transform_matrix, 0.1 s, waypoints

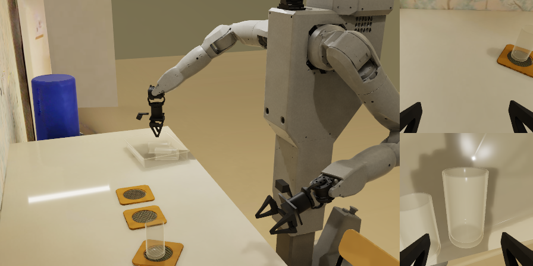R 413 -692 116, -1 1 -100, -39 -92 0, 72. L 366 385 187, 93 -1 -38, -1 -100 0, 89. Base. Head -12 57. Camera 964 1439 912, -32 -88 -34, -94 34 0
right matrix: 0.922 -0.386 -0.014 0.413 -0.386 -0.922 0.009 -0.692 -0.016 -0.003 -1.000 0.116; gripper: 0.072
left matrix: 0.376 -0.006 0.926 0.366 -0.002 -1.000 -0.006 0.385 0.926 0.001 -0.376 0.187; gripper: 0.089
base: 0.000 0.000 0.000
head: -0.204 0.990

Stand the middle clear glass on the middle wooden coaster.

right matrix: 0.921 -0.389 -0.013 0.413 -0.389 -0.921 0.010 -0.692 -0.016 -0.004 -1.000 0.113; gripper: 0.073
left matrix: 0.380 -0.005 0.925 0.366 0.001 -1.000 -0.006 0.385 0.925 0.003 -0.380 0.188
base: 0.000 0.000 0.001
head: -0.204 0.974
